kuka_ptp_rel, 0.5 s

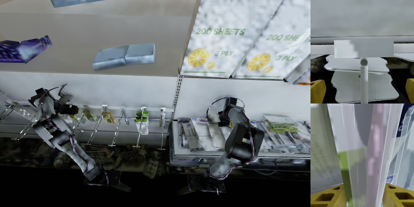R joints -20 104 77 -46 4 -109, 371 -455 101, 25 -16 -96, 97 0 25, 35. L joints 44 120 113 -67 16 42, 366 603 164, 38 -1 -93, 0 -100 1, 83. Camera -99 -8 882, 62 2 -79, 5 -100 1

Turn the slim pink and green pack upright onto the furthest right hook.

R: PTP_REL {A1 2.90, A2 -11.29, A3 0.36, A4 -7.47, A5 -2.21, A6 1.59}
R: GRIP(0.2)
L: PTP_REL {A1 3.29, A2 -5.11, A3 6.94, A4 -11.45, A5 2.93, A6 2.89}
L: GRIP(83.8)
